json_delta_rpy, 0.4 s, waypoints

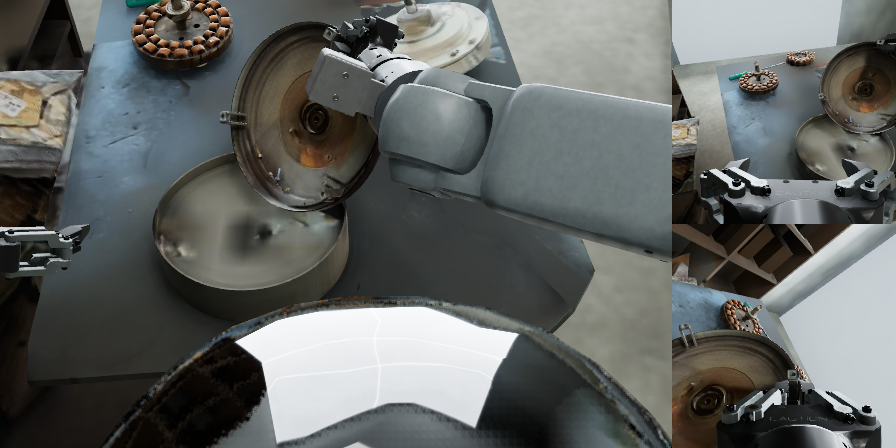R 794 64 239, 89 32 -33, 45 -44 77, 12. L 546 328 227, 80 -21 -56, -26 -97 -1, 101. Camera -12 -1 866, 65 7 -76, 5 -100 -5

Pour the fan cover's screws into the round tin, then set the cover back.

{"right": {"position": {"x": -12.3, "y": 45.5, "z": 17.7}, "rotation": {"roll": -9.5, "pitch": -9.6, "yaw": 12.6}, "grip": 0.00}}
